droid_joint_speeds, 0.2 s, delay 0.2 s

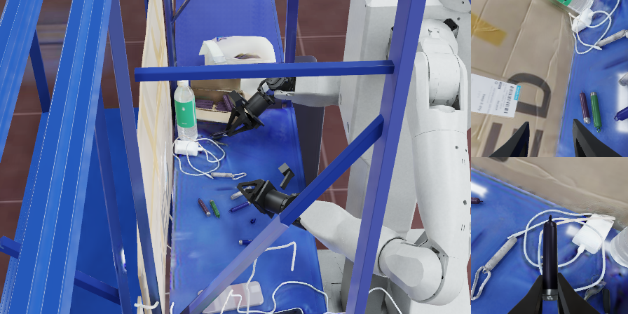R joints 26 1 -6 123 25 -36 40, 433 -190 99, 73 31 -60, 43 -90 6, 12. L joints 7 61 -61 -119 -23 8 -17, 404 88 128, 71 -67 -20, -44 -20 -88, 37. Camera 503 1522 1564, -4 -74 -68, -100 5 0

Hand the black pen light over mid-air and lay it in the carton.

[0.00, 0.00, 0.00, 0.00, 0.00, 0.00, 0.00, 1.00, 0.00, 0.00, 0.00, 0.00, 0.00, 0.00, 0.00, 0.58]
